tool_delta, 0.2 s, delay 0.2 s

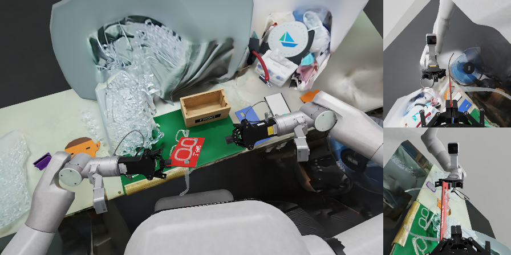R 106 566 189, -96 10 -25, -25 -72 65, 0. L -66 580 123, 100 -5 4, 7 72 -69, 3. Camera 844, 0 93 37, 100 0 0

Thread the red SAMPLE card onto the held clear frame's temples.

R500500500500500500500 L486490515496495511497
